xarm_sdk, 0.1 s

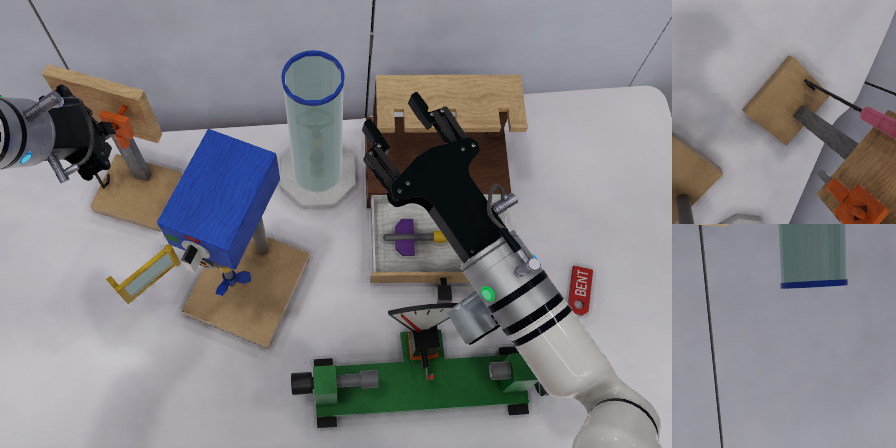R 466 -54 351, 87 47 17, -48 88 0, 44. L 532 236 270, 49 -21 -85, 83 41 38, 0. Camera 133 33 914, 39 -4 -92, -9 -100 0
right.set_servo_cartesian([466.0, -53.6, 350.9, 0.3, 80.1, 28.9])
right.set_gripper_position(689)
left.set_servo_cartesian([531.6, 236.1, 269.9, 156.0, 21.7, 106.6])
left.set_gripper_position(0)

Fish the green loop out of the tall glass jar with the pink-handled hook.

right.set_servo_cartesian([466.1, -53.5, 350.8, -0.1, 80.1, 28.5])
right.set_gripper_position(706)
left.set_servo_cartesian([528.8, 236.2, 267.3, 149.8, 9.4, 82.3])
left.set_gripper_position(3)
